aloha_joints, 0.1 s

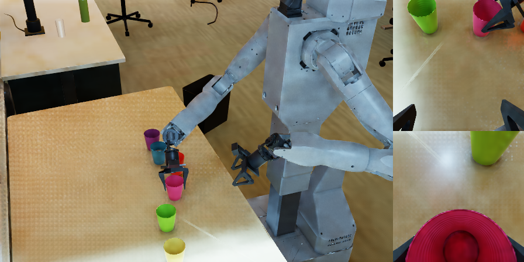R joints -36 -13 53 71 -5 -30 47, 614 150 61, 11 70 -71, 99 -17 -1, 75. L joints -30 44 10 -134 47 54 -5, 415 298 194, 65 -24 -72, -34 -94 1, 89. Torso joints -277. Base. Head 0 55. Camera 951 1522 1306, -25 -79 -56, -95 30 0
[-0.530, 0.764, 0.172, -2.334, 0.817, 0.948, -0.093, 0.99, -0.626, -0.236, 0.927, 1.236, -0.079, -0.528, 0.818, 0.84, -0.277, 0.000, 0.000, 0.000, 0.000, 0.967]

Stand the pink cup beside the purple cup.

[-0.530, 0.764, 0.172, -2.334, 0.817, 0.948, -0.093, 0.99, -0.628, -0.236, 0.927, 1.234, -0.078, -0.528, 0.818, 0.75, -0.277, 0.000, 0.000, -0.001, 0.000, 0.968]
